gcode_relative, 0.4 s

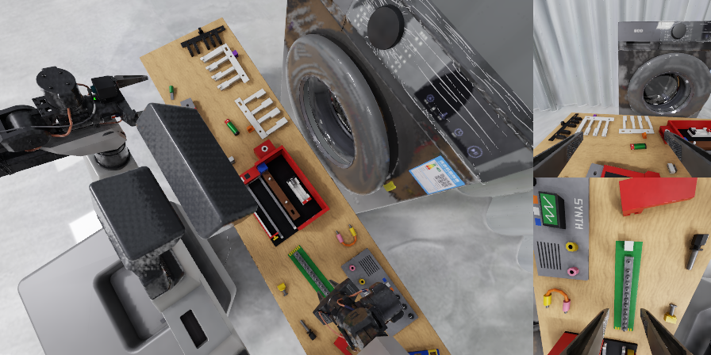R 245 -299 420, 3 25 -97, -99 -13 -6, 32. L 149 332 603, 92 1 -39, 1 -100 0, 89. Camera 186 -105 1167, 13 19 -97, 83 -56 0

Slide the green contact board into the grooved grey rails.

T1 G91 G1 X0.1 Y2.4 Z-13.2 A0.2 B1.8 C-1.7 S31.2
